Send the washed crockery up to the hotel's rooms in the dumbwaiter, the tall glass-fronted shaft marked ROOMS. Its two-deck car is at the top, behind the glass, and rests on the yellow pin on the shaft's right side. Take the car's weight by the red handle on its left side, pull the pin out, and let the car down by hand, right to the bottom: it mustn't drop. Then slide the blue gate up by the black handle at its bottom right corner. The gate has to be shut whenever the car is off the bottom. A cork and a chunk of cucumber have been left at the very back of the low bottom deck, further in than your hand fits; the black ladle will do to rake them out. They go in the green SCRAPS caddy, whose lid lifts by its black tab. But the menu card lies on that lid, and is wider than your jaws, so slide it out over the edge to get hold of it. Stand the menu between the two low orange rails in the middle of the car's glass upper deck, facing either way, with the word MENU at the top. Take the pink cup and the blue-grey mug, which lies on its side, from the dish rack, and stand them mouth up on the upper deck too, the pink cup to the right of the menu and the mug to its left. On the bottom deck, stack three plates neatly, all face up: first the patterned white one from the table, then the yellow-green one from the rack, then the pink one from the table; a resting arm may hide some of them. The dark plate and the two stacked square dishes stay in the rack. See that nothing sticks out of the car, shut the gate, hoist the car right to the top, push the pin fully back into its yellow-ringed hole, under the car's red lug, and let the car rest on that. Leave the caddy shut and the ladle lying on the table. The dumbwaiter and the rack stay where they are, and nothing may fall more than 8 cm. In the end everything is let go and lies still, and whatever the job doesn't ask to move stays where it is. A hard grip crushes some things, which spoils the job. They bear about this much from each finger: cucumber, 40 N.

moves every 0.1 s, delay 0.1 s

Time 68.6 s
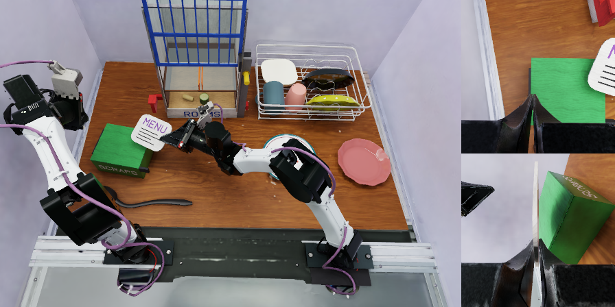C561 R459700377416508554528591530004 L405680379513564576598500483000

R545470511536538470497
R549470512533539467497
R552469512530540464497
R554471510527540462497
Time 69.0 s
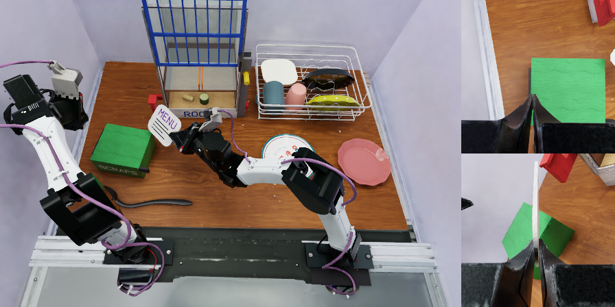C561 R468694379440506580563566542004 L405680379513564576598500483000

R555475508522540459497
R554475506519539457497
R545465509516536460497
R536456511513532464497
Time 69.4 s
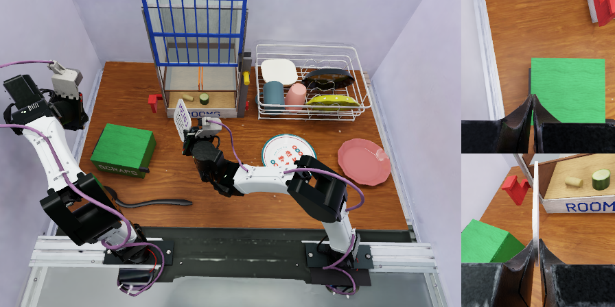C561 R477692380468506595590532529004 L405680379513564576598500483000

R527462522509526473497
R522479531505521478497
R517501531501514482497
R515511529499509486497
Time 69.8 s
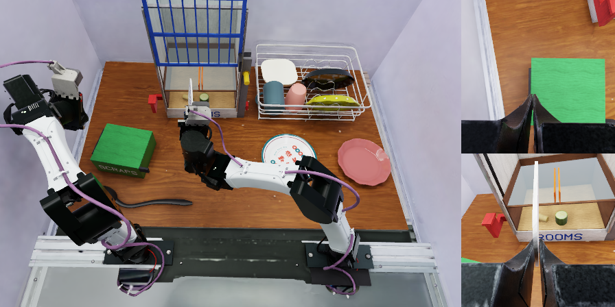C561 R481677385491499600599511509004 L405680379513564576598500483000

R514508519499506490497
R509500510500503495497
R504496503
R502496501
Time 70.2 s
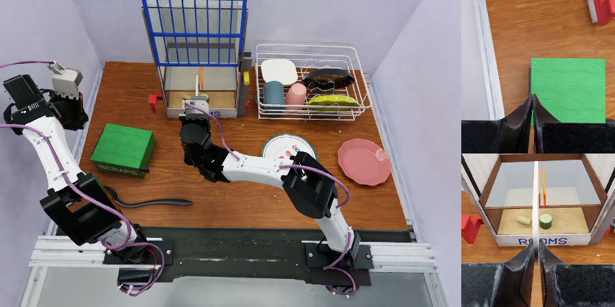C561 R485681391497500600600501503004 L405680379513564576598500483000

R501496500
R501496501
R501496501
R501497500
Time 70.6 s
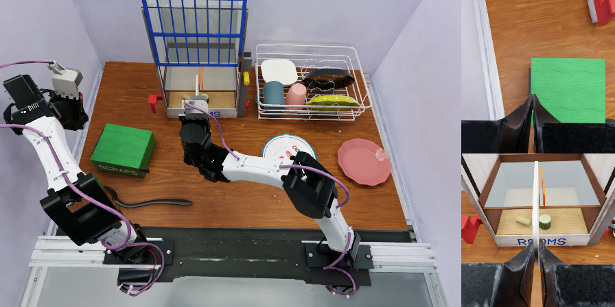C561 R485680391497500600600501503004 L405680379513564576598500483000

R501498500
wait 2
R502499503
R503499505
R505500507
R507501509
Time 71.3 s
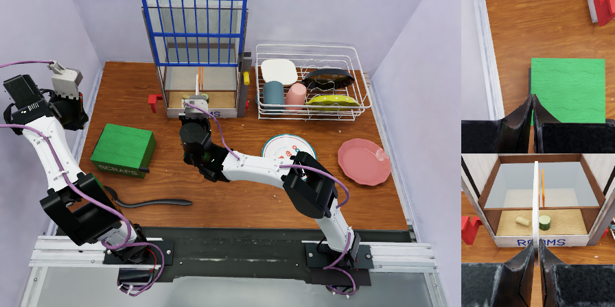C561 R485680391498500600600501502004 L405680379513564576598500483000

R505501507
R503501505
hold
hold
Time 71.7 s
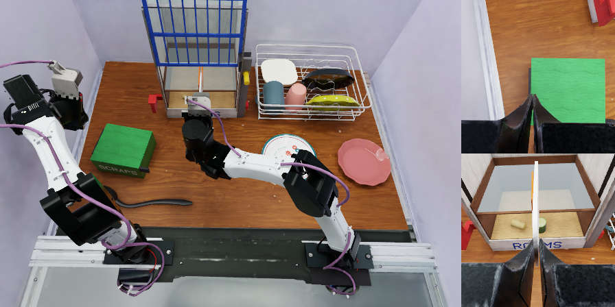C561 R487680394500500600600501500004 L405680379513564576598500483000

hold
R499501502
R499501504
R499501504
R500501503
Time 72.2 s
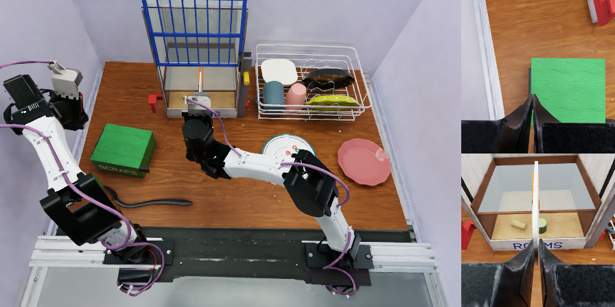C561 R487680394499500600600501501004 L405680379513564576598500483000

hold
hold
hold
hold
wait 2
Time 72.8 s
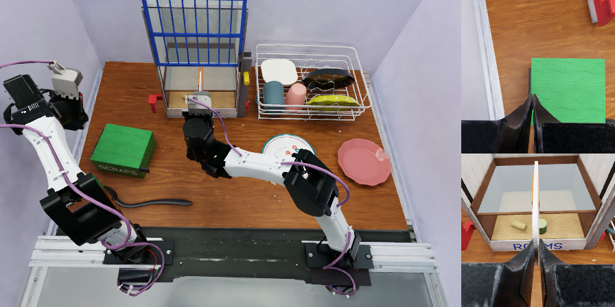C561 R487680394499500600600501501004 L405680379513564576598500483000

hold
hold
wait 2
R497506503499499499497 L500500500500500500540
R495512506498499497497 L500500500500500500540
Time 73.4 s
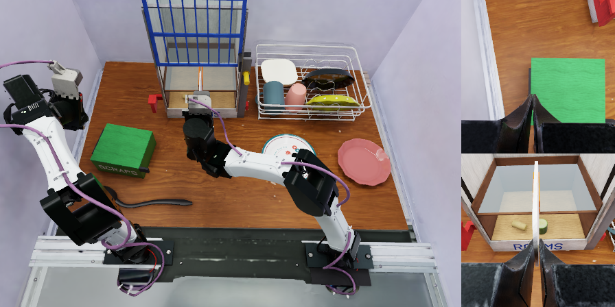C561 R487680395498500600600501502004 L405680379513564576598500483004

R495512506498499497497 L499500500500500501540
R496510505499499497497 L500500500500500500518
R497506502 L500500500500500500514
R497501501 L499500500500500500507
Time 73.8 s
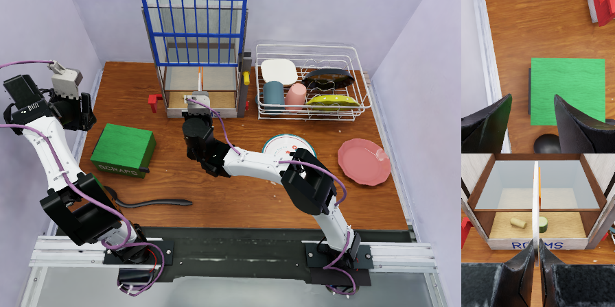C561 R486683396497501600600498503004 L405680379513564576598500483055

R497500500
R498500500
R498500501 L506508492496506511500
R498500501 L511516483492512521500
R499495503500501501497 L528524473489520530500
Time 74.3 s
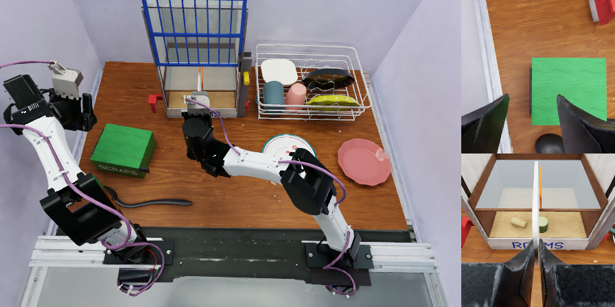C561 R486683396497501600600498503004 L405682378512566574598505480055

R500489505501501502497 L544525468489526535500
R501490508 L549523466492528536500
R501492511 L544522467494527535500
R500498514 L536522469497523534500
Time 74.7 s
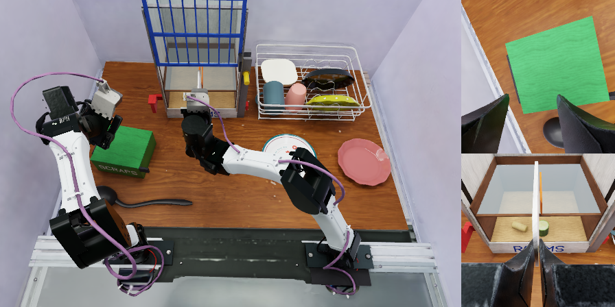C561 R486681398498500600600500502004 L419689369511574566585527456055

R499503517499499499497 L531521474499521533500
R499505523 L528519477502519531500
R499505527498498498497 L525515480504518529500
R499503530 L522513482506516527500
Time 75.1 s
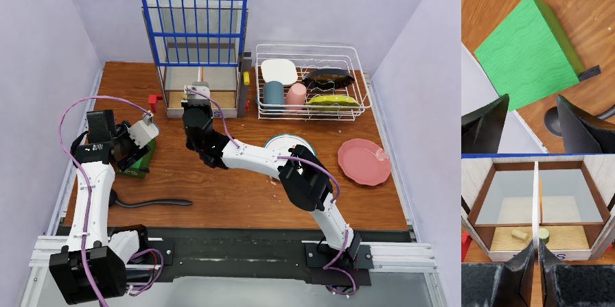C561 R486680404498500600600500502004 L433697359507578563560547435055

R499503531 L521512484508514526500
R498504530 L520512485509513524500
R498504530 L520511486510511523500
R499505529 L519508488512510521500
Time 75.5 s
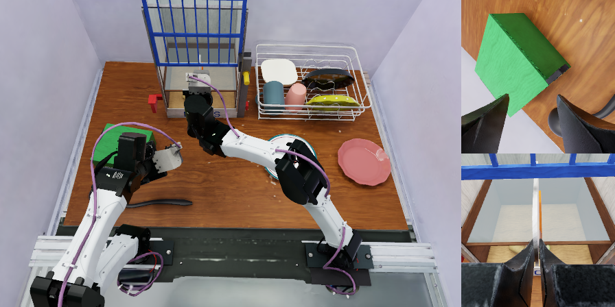C561 R486680415498500600600500502004 L445703351504574567529563428055

R499505527498500498497 L519507489514510520500
R499503525499500499497 L524506491515513516500
R499501523 L531506494516516513500
R500503519 L520512499514514511500
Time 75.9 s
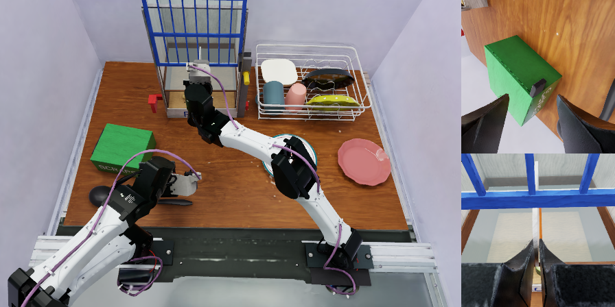C561 R485680423498499600600501502004 L454707347507569572505572431055

R500505516499500499497 L507519504512511510500
R500506511 L489516509508502508500
R501507509 L482508512506497506500
R501505505 L487497512506496503500
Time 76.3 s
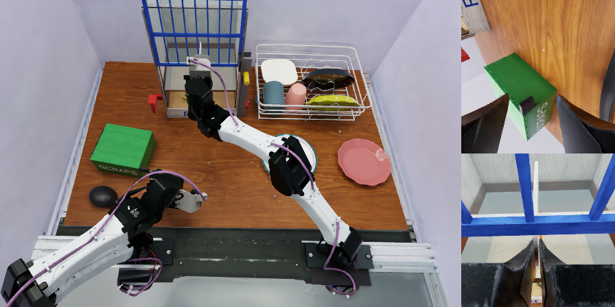C561 R485681428498499600600501502004 L456715346510564576490577437055

R501502503 L495497508504498501500
L501498504503501501500
L501498503
L501499502
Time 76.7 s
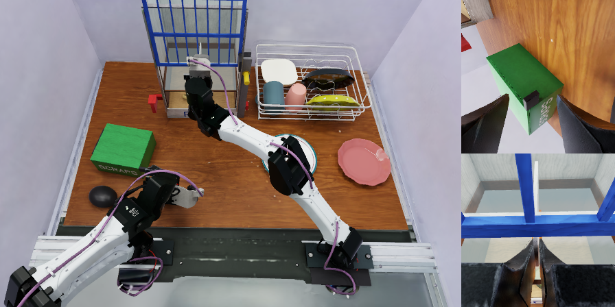C561 R485682429498500600600500502004 L453714348506562578491579439055

hold
hold
hold
hold
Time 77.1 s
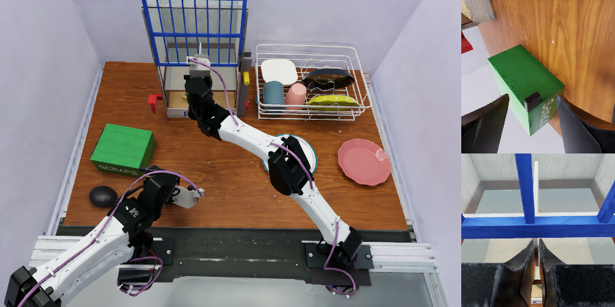C561 R485682429498500600600500502004 L454714348506561579490579440055

hold
hold
hold
R500500500501500501521 L500504499499500500500
R500500500501500501521 L500509499498501500500
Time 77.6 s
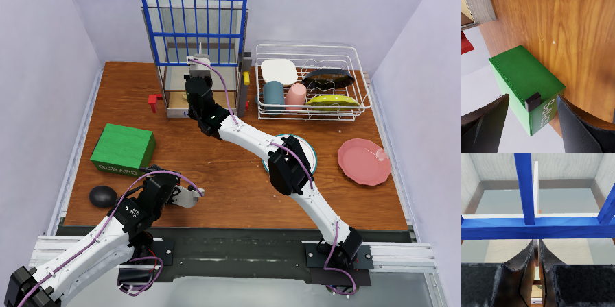C561 R485682429498500600600500502004 L454714349507561579490579440055

R500500500501500501519 L500508499
L501506499
hold
hold
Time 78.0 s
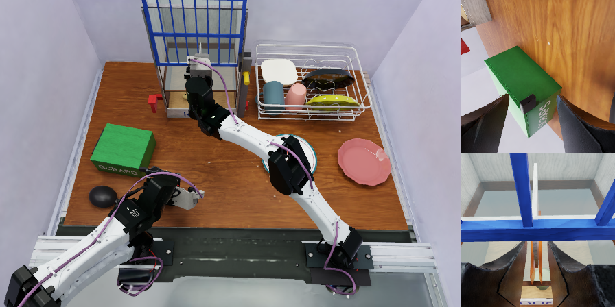C561 R486681429498500600600500502024 L454715348507561579489579439055

R501499494501501502500
R502497489502502502500
R502499477501501502500
R502491466501501503500
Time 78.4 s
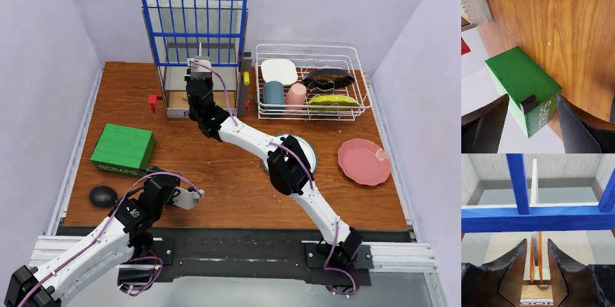C561 R486687429498500600600500502024 L454715348507562579489579439055

R504478456502500507500 L496497503500501500500
R504465451503500511500 L492493505501503500500
R517463456502501517500 L489492507502503500500
R528466462501502521500 L490492507503504500500
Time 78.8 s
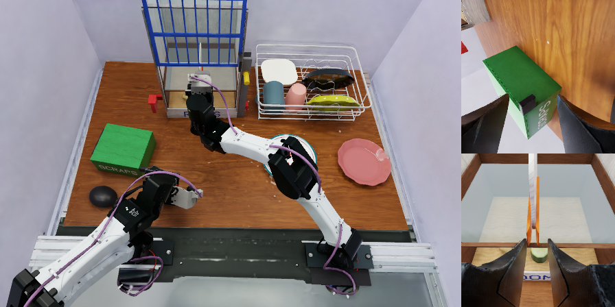C561 R487689417496503600600500504024 L451715349506562578490578439055

R543473468499503524500 L494494507502505500500
R550476470498504526500 L495497508502505501500
R555478471498504528500 L495499509502504501500
R558479472497504530500 L494499511503503500500
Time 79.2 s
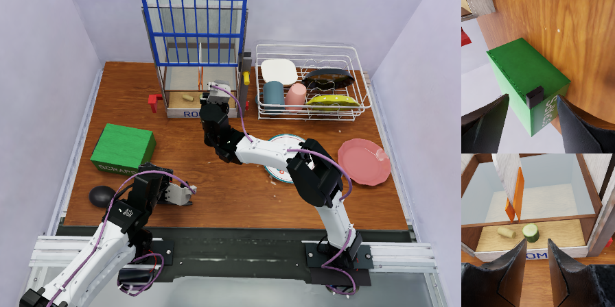C561 R500687406497507600599517501024 L447714351507560580490580440055

R559482470497503531500 L495499512503503500500
R558485469496502531500 L496501514503502500500
R559489468495501532500 L500503514502503500500
R560492468493500532500 L501504514502502500500
